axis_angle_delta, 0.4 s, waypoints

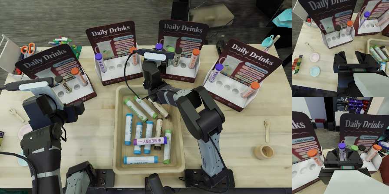R 564 -51 150, 97 -20 -11, -20 -98 6, 26. L 268 319 184, 70 10 -71, 14 -99 0, 49. Camera -13 3 844, 43 1 -90, 0 -100 -2

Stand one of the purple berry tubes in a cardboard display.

right position: 0.0 0.2 -0.6; rotation: 0.02 0.88 0.48 0.3; gripper: 0.9
left position: 0.0 0.0 0.0; rotation: -0.59 0.59 -0.55 0.2; gripper: 5.0
